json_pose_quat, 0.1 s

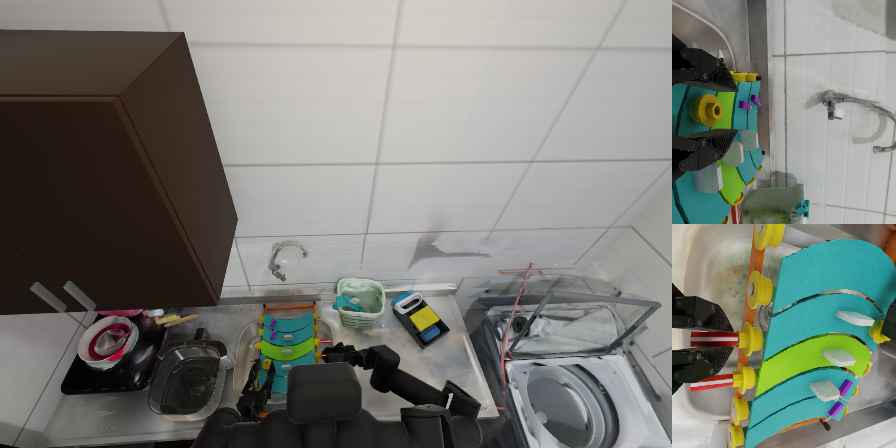R 389 -12 42, 32 58 -75, 89 7 44, 16. L 334 225 103, 99 -13 -9, -13 -99 0, 44. Camera -107 -14 1352, 70 -3 -72, -1 -100 3
{"right": {"position": [0.389, -0.012, 0.042], "rotation": [0.060, -0.586, -0.728, -0.352], "gripper": 0.016}, "left": {"position": [0.334, 0.225, 0.103], "rotation": [0.046, 0.736, -0.048, 0.674], "gripper": 0.044}}

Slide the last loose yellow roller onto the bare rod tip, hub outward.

{"right": {"gripper": 0.000}, "left": {"position": [0.337, 0.225, 0.099], "rotation": [0.051, 0.712, -0.049, 0.699]}}
